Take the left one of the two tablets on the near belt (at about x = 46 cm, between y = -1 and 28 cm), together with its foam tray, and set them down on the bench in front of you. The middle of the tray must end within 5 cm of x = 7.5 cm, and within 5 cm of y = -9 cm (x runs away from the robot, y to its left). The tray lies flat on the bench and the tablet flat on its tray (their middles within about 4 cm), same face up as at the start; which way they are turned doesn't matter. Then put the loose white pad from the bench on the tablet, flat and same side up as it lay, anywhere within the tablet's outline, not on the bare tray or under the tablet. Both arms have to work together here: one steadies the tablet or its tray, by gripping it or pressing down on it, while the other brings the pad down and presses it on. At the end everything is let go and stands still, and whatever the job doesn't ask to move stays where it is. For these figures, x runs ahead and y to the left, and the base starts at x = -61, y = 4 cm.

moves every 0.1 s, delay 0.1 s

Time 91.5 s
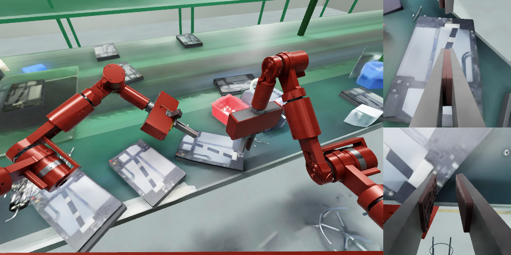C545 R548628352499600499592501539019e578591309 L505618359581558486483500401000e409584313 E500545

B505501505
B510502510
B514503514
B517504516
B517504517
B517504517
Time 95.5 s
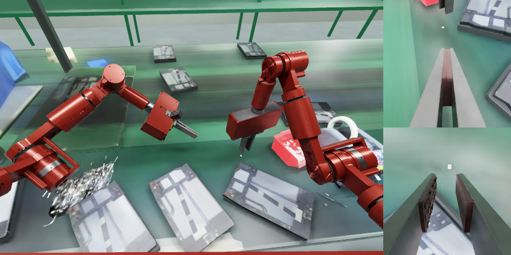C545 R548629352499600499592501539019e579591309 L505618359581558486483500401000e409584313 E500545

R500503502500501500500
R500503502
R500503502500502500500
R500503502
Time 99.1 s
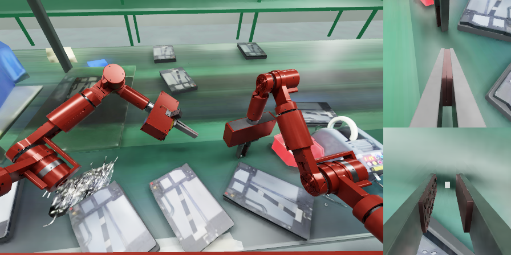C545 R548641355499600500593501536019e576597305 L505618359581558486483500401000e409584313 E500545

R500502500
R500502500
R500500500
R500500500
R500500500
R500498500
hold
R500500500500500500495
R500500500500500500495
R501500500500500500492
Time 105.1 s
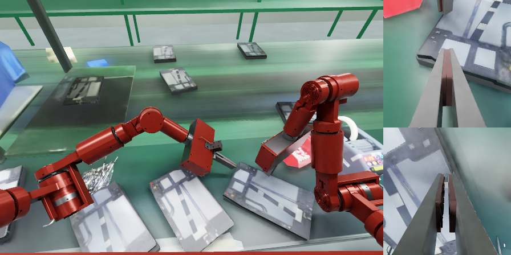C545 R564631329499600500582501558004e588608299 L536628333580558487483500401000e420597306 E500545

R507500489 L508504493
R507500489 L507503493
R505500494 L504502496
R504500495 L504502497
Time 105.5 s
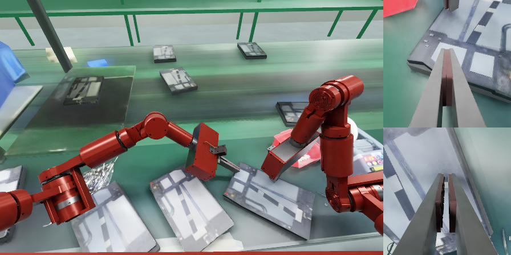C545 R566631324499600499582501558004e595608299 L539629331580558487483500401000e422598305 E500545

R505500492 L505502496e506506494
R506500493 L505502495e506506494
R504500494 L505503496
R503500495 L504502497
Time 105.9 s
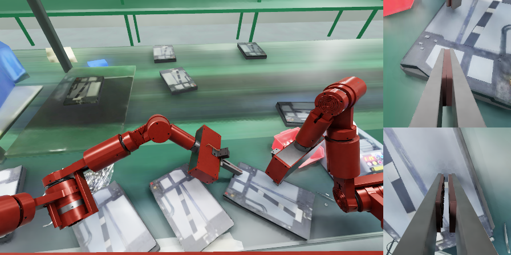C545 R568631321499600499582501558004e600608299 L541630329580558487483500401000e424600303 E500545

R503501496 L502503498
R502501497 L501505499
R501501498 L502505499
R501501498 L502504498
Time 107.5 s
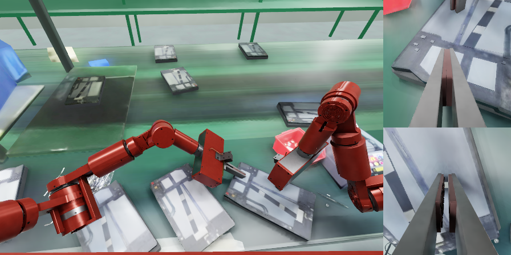C545 R570634319499600500582501558004e608608299 L544633328581557487484501401000e426602301 E500545

L499502499
Re506497502 L499503499
Re506497502 L499503499
L500502499
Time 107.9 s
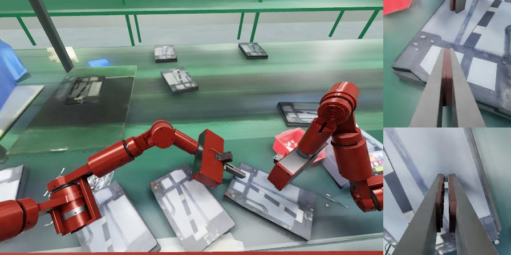C545 R570635319499600500581501558004e609607299 L544633328581557487484501401000e426602301 E500545

L500502499
L499502499
L499503500
L499503499
L499502499
L499503500
R500500500500500500514 L499502499
R500499500500499500509 L499502499
R500495500 L499503499
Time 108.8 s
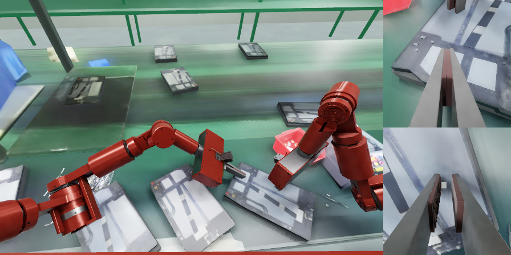C545 R571635320500600500582500558012e610607300 L544633328581557487484501401000e426602301 E500545

R500492499 L499503499
R500495500 L499502499
Re504496503 L499502499
Re504496502 L499503499
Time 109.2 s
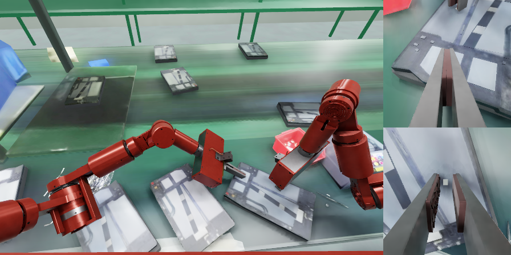C545 R570633319499600499581501558012e610606300 L544633328581557487484501401000e426602301 E500545

L499503500
L499502499
L499502499
L499503499
L499503499
R500500500500500500488 L499502499
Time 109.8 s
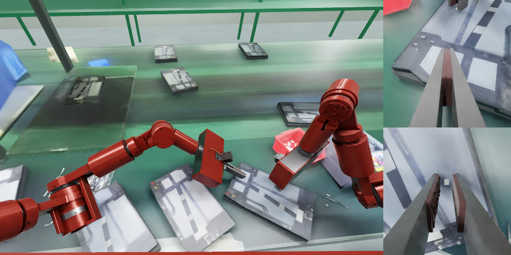C545 R570633319499600499581501559012e610605301 L544633328581557487484501401000e426602301 E500545

R500500500500501500488 L499502499
L499503499
L499503499
L499502500
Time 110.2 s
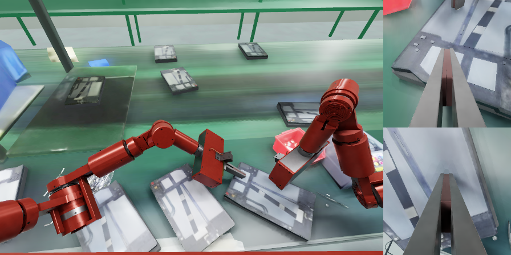C545 R570633319499600499581501558000e610605301 L544633328581557487484501401000e426602301 E500545

R500502500 L499502500
R500504500 L499503499
R500503500 L499503499
R500503500 L499502499
R500503500 L499502499
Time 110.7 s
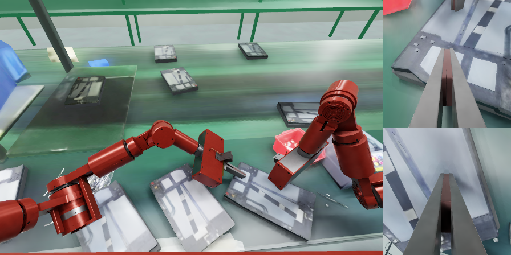C545 R570634319499600500582501558000e611606300 L544633328581557487484501401000e426602301 E500545

Re506496502 L499503499
Re507495502 L499503499
L499503499
L499502499
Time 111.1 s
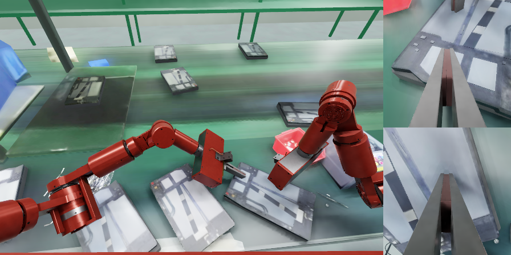C545 R570634319499600500581501558000e613605301 L544633328581557487484501401000e426602301 E500545

R500496500 L499496500
R500491500 L499491499
R500494500 L499495499
hold
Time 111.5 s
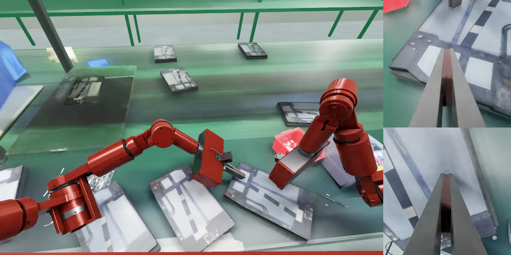C545 R570633319500600500582501558000e612604301 L543632327580558486483500401000e426602301 E500545

hold
hold
R499494502500499500540 L497494502500500500540
R498489505500499500540 L493488504500500500540
R497488507500500500540 L493486504500500500540
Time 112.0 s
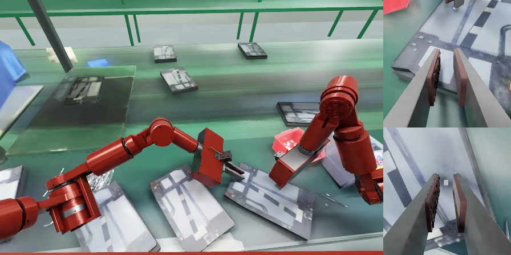C545 R570631320500600499581501558023e612603303 L542631328580558486483500401023e426601302 E500545

R497488507500500500540 L493486504500500500540
R498487507500500500540 L493486505500500500540
R498487507500500500526 L492486505500500500526
R497488507500500500508 L492486505500500500508
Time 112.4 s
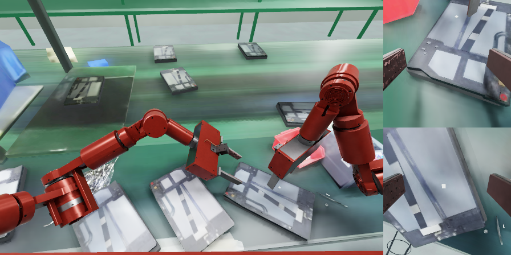C545 R569626323500600499582501558089e609598306 L539625330580558486483500401089e424599304 E500545

R497488507 L493486504
R498493504 L496492502
R500498501 L499498501
Re504497501
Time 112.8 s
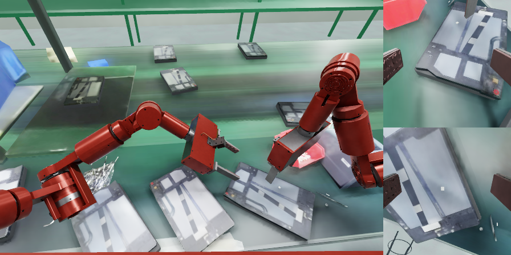C545 R568622325500600500582501558093e608595308 L537620331580558486483500401093e422597306 E500545

hold
hold
hold
hold
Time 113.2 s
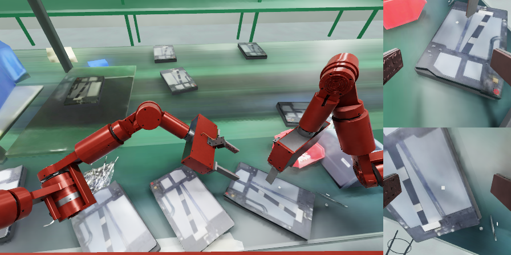C545 R568622325500600499581501558093e609594308 L537620331580558486483500401093e422597306 E500545

hold
hold
hold
hold
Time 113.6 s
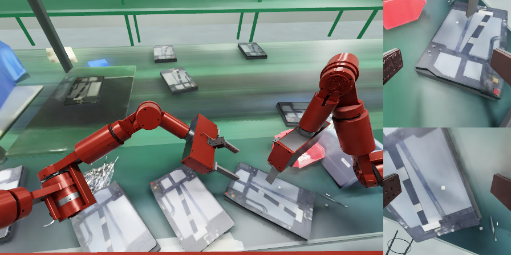C545 R568622325500600499581501558093e609594308 L537620331580558486483500401093e422597306 E500545

hold
hold
hold
hold
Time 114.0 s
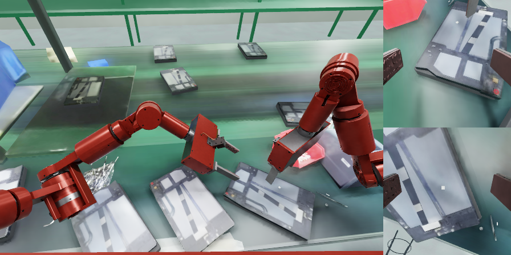C545 R568622325500600499581501558093e609594308 L537620331580558486483500401093e422597306 E500545

hold
hold
hold
hold
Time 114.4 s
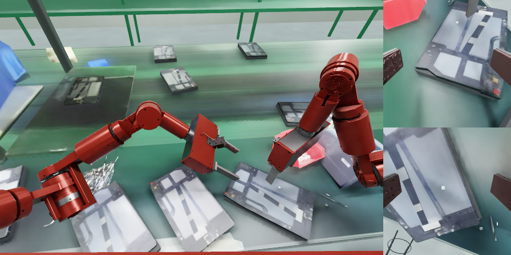C545 R568622325500600499581501558093e609594308 L537620331580558486483500401093e422597306 E500545

done
